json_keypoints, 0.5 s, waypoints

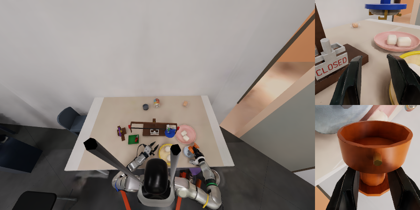R 276 -303 84, 93 17 -34, 13 70 70, 32. L 285 18 124, 75 -66 -1, -66 -75 -4, 30. Camera -71 -6 1077, 63 2 -78, 3 -100 0
{"right": {"points": [164.6, -323.9, 124.5, 272.5, -321.4, 65.9, 278.9, -285.2, 102.1]}, "left": {"points": [194.9, 96.8, 125.8, 268.7, -1.0, 123.5, 301.6, 36.6, 125.4]}}

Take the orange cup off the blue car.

{"right": {"points": [163.9, -324.4, 123.5, 273.1, -308.4, 75.2, 278.5, -302.1, 93.9]}, "left": {"points": [195.2, 97.4, 126.4, 268.6, -0.8, 123.1, 301.8, 36.7, 125.7]}}
